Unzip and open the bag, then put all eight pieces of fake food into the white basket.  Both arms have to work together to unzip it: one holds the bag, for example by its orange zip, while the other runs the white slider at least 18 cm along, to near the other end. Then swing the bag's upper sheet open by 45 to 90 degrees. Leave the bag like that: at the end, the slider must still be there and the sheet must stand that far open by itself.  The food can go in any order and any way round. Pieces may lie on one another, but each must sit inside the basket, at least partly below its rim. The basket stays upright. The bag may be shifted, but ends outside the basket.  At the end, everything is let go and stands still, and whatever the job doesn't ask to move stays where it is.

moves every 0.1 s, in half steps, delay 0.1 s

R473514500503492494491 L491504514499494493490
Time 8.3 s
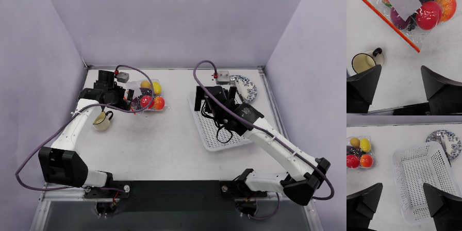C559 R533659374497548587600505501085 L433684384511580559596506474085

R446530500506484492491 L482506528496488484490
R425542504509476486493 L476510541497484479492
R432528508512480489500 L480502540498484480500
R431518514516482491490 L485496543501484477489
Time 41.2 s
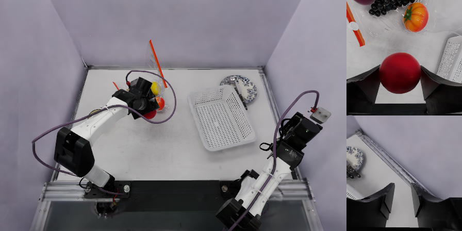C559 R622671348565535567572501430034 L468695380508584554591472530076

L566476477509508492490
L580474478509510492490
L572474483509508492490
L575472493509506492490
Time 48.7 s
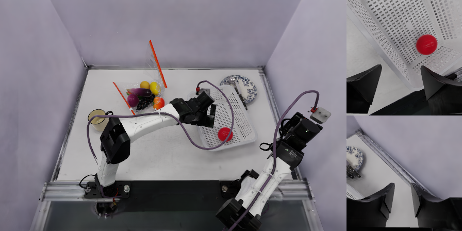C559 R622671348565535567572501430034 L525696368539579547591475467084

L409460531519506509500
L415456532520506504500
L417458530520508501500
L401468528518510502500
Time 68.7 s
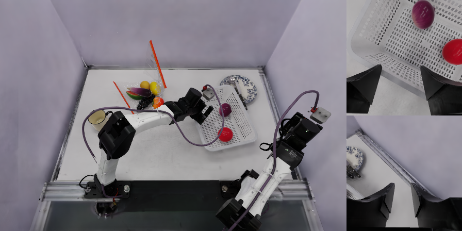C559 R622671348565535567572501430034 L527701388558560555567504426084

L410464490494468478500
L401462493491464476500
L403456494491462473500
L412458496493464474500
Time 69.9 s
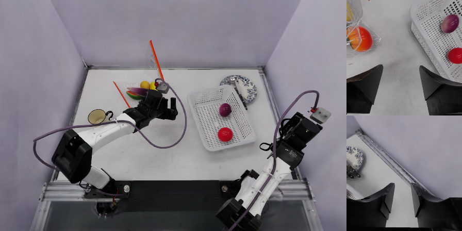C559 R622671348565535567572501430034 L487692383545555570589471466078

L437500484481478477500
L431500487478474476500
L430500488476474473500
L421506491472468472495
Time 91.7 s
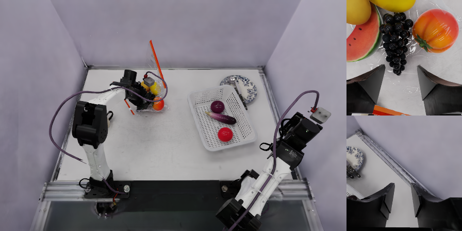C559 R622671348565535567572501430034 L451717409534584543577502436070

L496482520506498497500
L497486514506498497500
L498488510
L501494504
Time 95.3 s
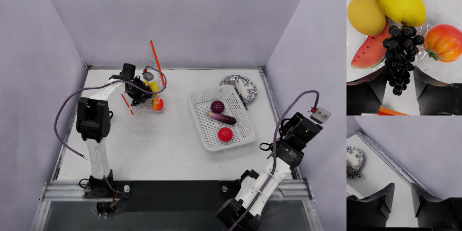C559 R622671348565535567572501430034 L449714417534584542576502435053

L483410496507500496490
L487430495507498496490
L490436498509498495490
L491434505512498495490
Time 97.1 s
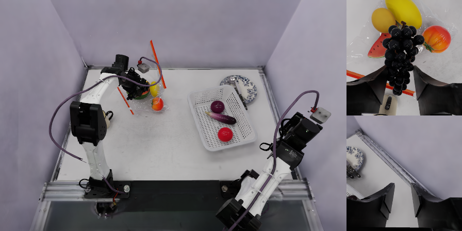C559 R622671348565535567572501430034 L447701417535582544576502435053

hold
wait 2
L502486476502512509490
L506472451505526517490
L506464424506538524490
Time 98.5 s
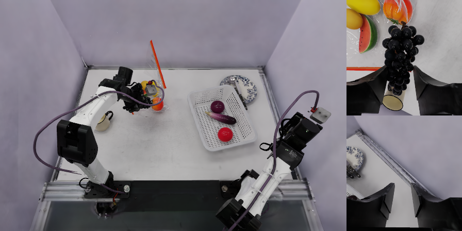C559 R622671348565535567572501430034 L452695388536587534532523408052

L542484454515532513490
L552486466514526512490
L565492462514526512490
L582488468515524508490
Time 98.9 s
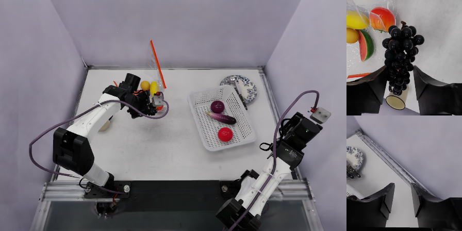C559 R622671348565535567572501430034 L459694382537587532517527405052

L584482482518518505490
L582478495518512502490
L558480504515504502490
L563480513514500501490
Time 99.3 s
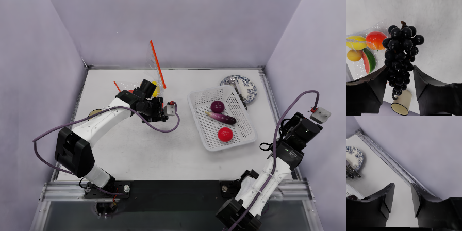C559 R622671348565535567572501430034 L473694376539587530502532405052

L570482520513498502490
L587482521513500502490
L571484516511500500490
L570486517513500502490
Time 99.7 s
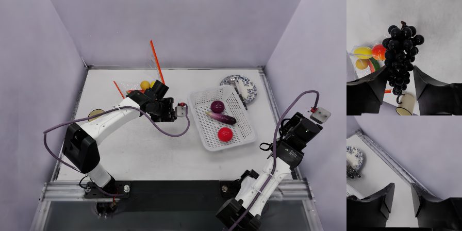C559 R622671348565535567572501430034 L486693377539586531496536407052

L569484519513500502490
L585480525514500503490
L569486516513500502490
L567488511511500503490
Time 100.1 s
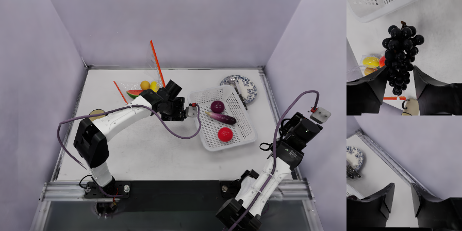C559 R622671348565535567572501430034 L498693379540585533492540408052

L565490511511500506490
L583482519512502508490
L564488514511500506490
L562496506508500509490
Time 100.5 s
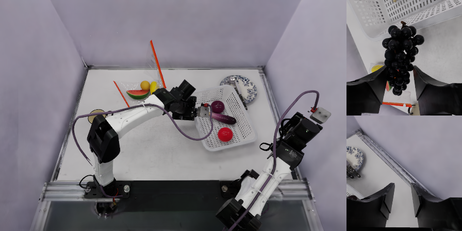C559 R622671348565535567572501430034 L509692381540584536488543411052

L558498504507500510490
L576490512511500509490
L558494510510500507490
L555500501507498507490
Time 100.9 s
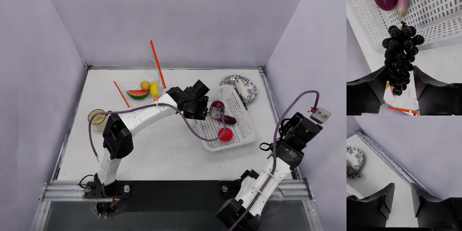C559 R622671348565535567572501430034 L523692383540584537483546413052

L555502501505498509490
L575496508508498506490
L555500504508496506490
L551516491504492499490
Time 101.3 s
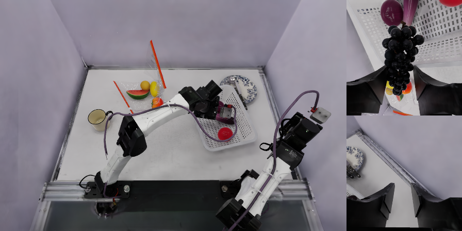C559 R622671348565535567572501430034 L533691384541583538481549415052

L547524484502486493490
L556516493502484485490
L560532494501478472490
L554550494499474460490
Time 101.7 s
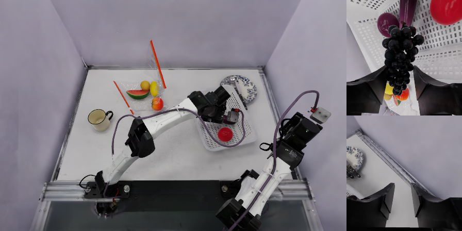C559 R622671348565535567572501430034 L541698381542583538484548413052

L536538497500476465490
L532518506503480465490
L543474515510484461490
L543472517512486462490
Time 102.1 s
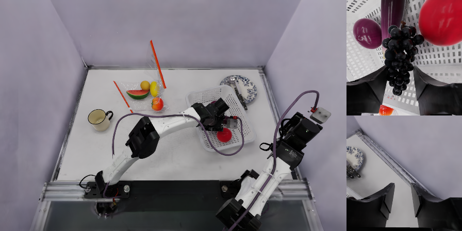C559 R622671348565535567572501430034 L543715380543582538494544410052

L535476514510488469490
L531474513508490473490
L528466513508492476490
L524472511508494479490
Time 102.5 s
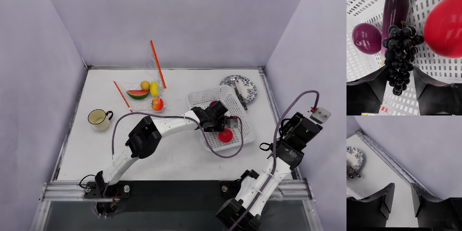C559 R622671348565535567572501430034 L545718381547579540500545411052

L521478508506494483490
L517482506506496486490
L518484508505496487490
L517488506506496489490
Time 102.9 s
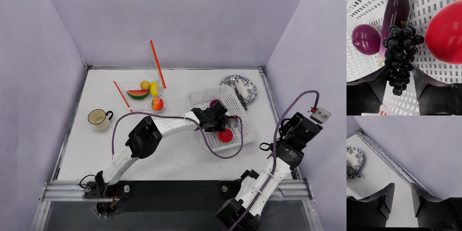C559 R622671348565535567572501430034 L546719382549577541502546411052

L515492505505496490490
L515498505503496492490
L510500505502496493516
L510500505502496493516
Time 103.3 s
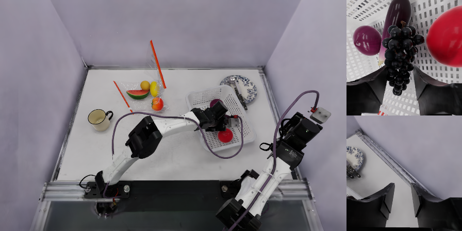C559 R622671348565535567572501430034 L547719382551575542503547412052

L510500502502496493515
L508502500503496494500
L507504499
L504506499
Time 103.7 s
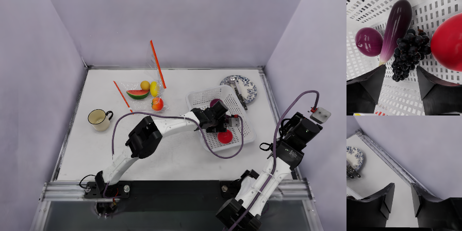C559 R622671348565535567572501430034 L548718382552574543504548412067

L501504501
hold
hold
hold
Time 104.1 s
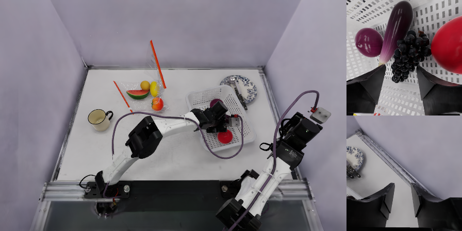C559 R622671348565535567572501430034 L549718383553573543506547412067

hold
hold
L490468493
L485434487
L468396480496496498500
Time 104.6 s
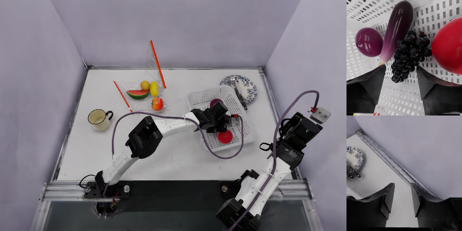C559 R622671348565535567572501430034 L548719382552574543506547412067

L453356475490494493500
L461352481495494488500
L447348486488488478500
L427368488480482472500
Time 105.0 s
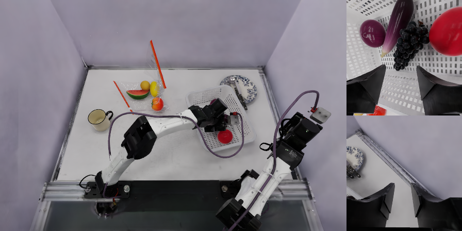C559 R622671348565535567572501430034 L544706379552574543510545411067

L403408489470476473500
L387432489467474473500
L413446490473480476500
L423456484476482473500
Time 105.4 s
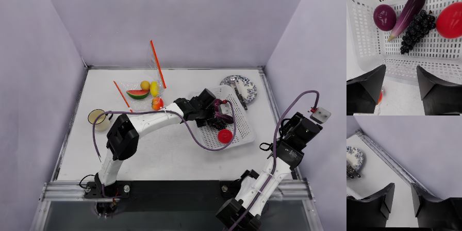C559 R622671348565535567572501430034 L528698379552575541526532409067

L431458481481484471500
L422464480483484470500
L417456486487484468500
L422450492492486464500
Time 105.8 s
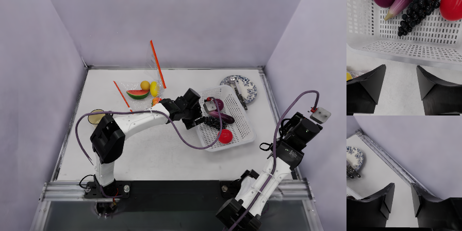C559 R622671348565535567572501430034 L515700376553576538537520409067

L424454491494488464500
L424462491494490467506
L424468491497492470506
L424470494498492472500
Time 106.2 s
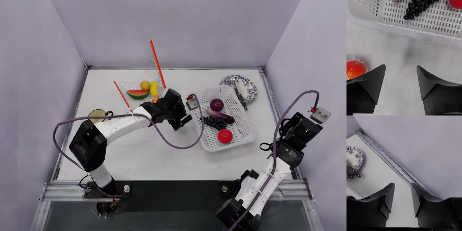C559 R622671348565535567572501430034 L502699374557572540546512412070

L424474499498496474500
L423474505497498476500
L425474509498500477500
L426478519495506480507
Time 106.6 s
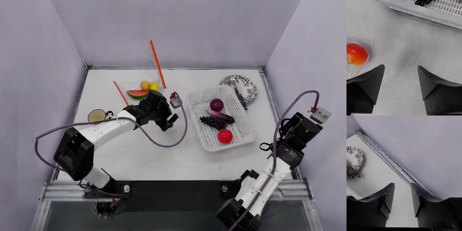C559 R622671348565535567572501430034 L486700376559569542555504417072

L429478527495512483507
L433478534494516484505
L442486540489518483500
L454492548484520479500
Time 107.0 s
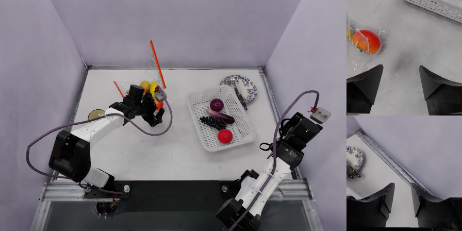C559 R622671348565535567572501430034 L472700383562566542558497418078

L462498554481522477500
L468506554480522469506
L472506553479520462506
L486500535483518464505
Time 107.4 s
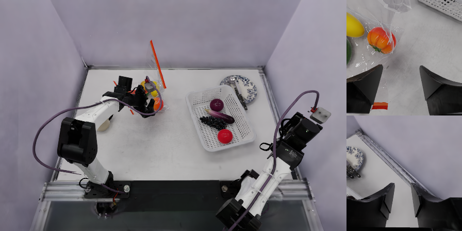C559 R622671348565535567572501430034 L464704395570563534555483418083

L491500535482516460500
L496498537481516452500
L500488527486514461500
L497496527483512458500
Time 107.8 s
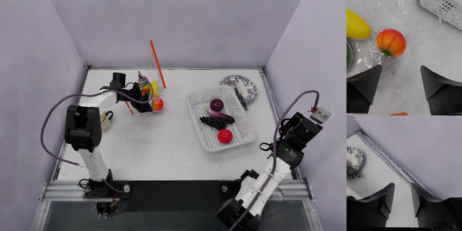C559 R622671348565535567572501430034 L461709403579555528550468420084

L502492520485510460500
L507486526486510458500
L507492523487508463500
L511488517489506467500
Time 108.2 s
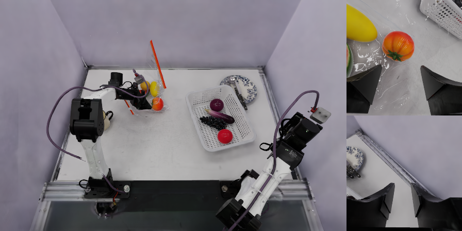C559 R622671348565535567572501430034 L461713407586546523545455423084

L516482515493508471500
L516476515497506473500
L514478515497506476500
L512480510497506476500
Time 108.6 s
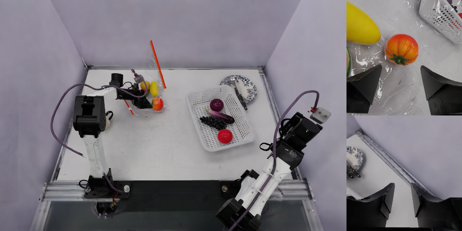C559 R622671348565535567572501430034 L462715409589541521542449425084

L511482509497506479500
L509484510497506479500
L507478507499506482500
L505472506501506483500
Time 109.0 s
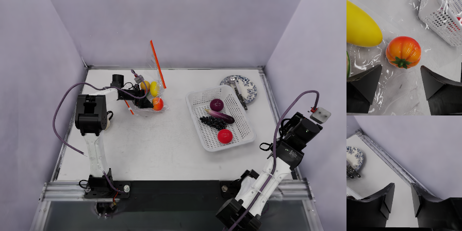C559 R622671348565535567572501430034 L463718411591537521539444427084

L504468502503506486500
L503468500502508487500
L503470500502508487500
L501472499502508487500
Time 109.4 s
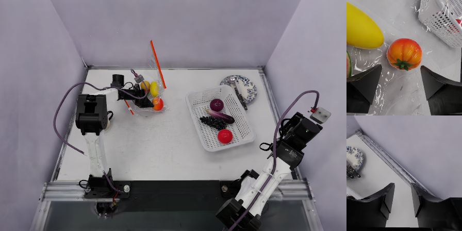C559 R622671348565535567572501430034 L464717412591535521538444426084

L500478494499506490500
L499488490496504493500
L499494493
L499498496
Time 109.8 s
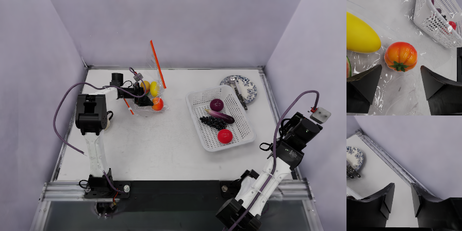C559 R622671348565535567572501430034 L464714412593532519534443426084

hold
hold
hold
hold
